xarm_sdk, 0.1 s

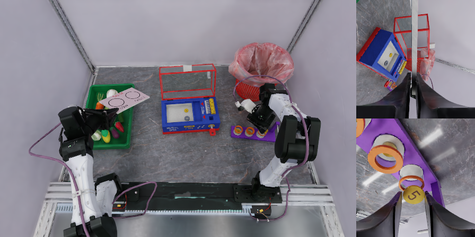R 287 -365 64, 2 0 -100, 79 -61 2, 31. L 263 279 268, 88 -22 -42, 40 -11 91, 6. Camera -159 7 949, 49 3 -87, 1 -100 -3
right.set_servo_cartesian([287.1, -364.5, 63.7, 178.9, -0.8, 52.6])
right.set_gripper_position(329)
left.set_servo_cartesian([263.1, 279.2, 268.3, 114.8, -0.5, 76.0])
left.set_gripper_position(61)

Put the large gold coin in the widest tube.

right.set_servo_cartesian([288.4, -359.6, 54.2, 180.1, 0.1, 52.2])
right.set_gripper_position(259)
left.set_servo_cartesian([262.9, 279.1, 268.5, 114.8, -0.5, 76.0])
left.set_gripper_position(0)
